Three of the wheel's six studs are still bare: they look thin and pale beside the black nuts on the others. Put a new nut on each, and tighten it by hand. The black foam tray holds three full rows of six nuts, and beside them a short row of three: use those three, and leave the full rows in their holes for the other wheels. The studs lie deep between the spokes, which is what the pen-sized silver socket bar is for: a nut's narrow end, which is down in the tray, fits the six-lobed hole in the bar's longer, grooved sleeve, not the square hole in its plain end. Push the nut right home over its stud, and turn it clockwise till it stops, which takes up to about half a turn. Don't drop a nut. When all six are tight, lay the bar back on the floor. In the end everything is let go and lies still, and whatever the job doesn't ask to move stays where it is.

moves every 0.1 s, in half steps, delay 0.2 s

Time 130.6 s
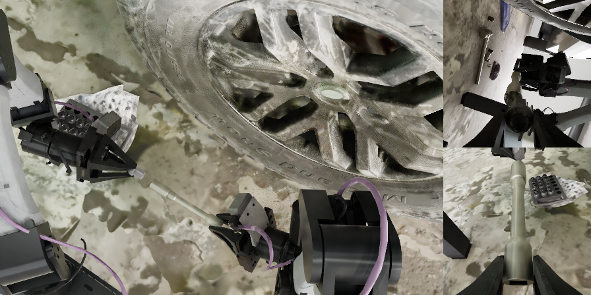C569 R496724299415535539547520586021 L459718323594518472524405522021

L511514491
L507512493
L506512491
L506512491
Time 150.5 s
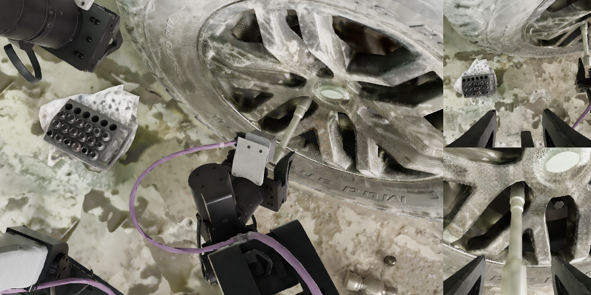C569 R524696323556530577580454460050 L465625335526588539583500445035

R508524490472506449500
R507516493483506470500
R505510497492504484500
R503510498496504491500
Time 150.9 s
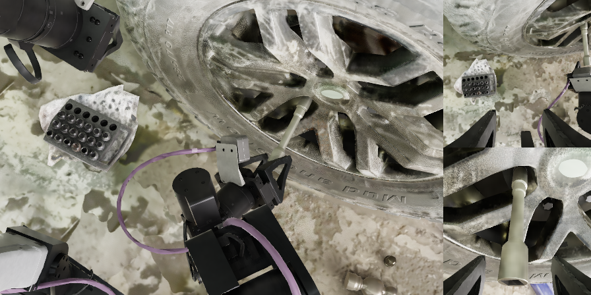C569 R525699321566524571561427469050 L465625335526588539583500445035

R503512498497504495500
R503514498497502495500
R502516496
R502516496
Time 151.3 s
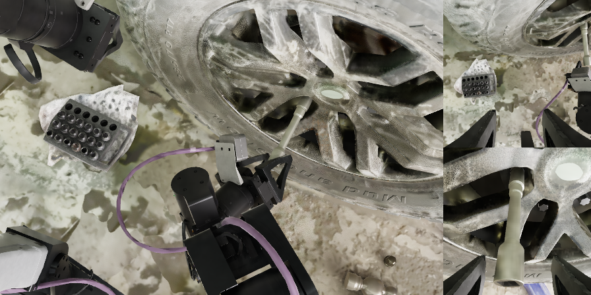C569 R525698321567523571559425469050 L465625335526588539583500445035

R501510497
hold
hold
hold
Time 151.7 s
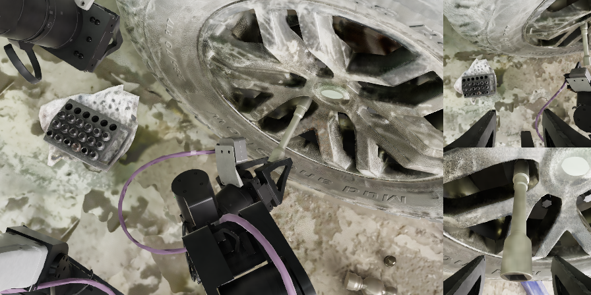C569 R525700321568523570557423471050 L465625335526588539583500445035

hold
hold
R500500500500500500460
R500500500500500500460
